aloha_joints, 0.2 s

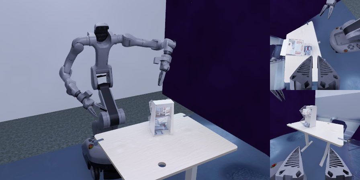R joints -93 -26 7 -112 10 -23 38, 369 -183 67, 70 54 -47, 61 -79 0, 119. L joints 4 66 56 -87 -8 5 -78, 476 281 288, 28 -38 -88, -92 13 -36, 21. Base. Camera 2048 -620 893, -86 37 -34, 40 92 0
[0.072, 1.160, 0.971, -1.522, -0.135, 0.084, -1.367, 0.17, -1.624, -0.452, 0.129, -1.957, 0.171, -0.401, 0.660, 0.99, 0.000, 0.000, 0.000]

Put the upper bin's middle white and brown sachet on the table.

[0.072, 1.160, 0.971, -1.522, -0.136, 0.084, -1.366, 0.17, -1.624, -0.452, 0.129, -1.958, 0.171, -0.401, 0.660, 1.00, 0.009, -0.003, -0.005]
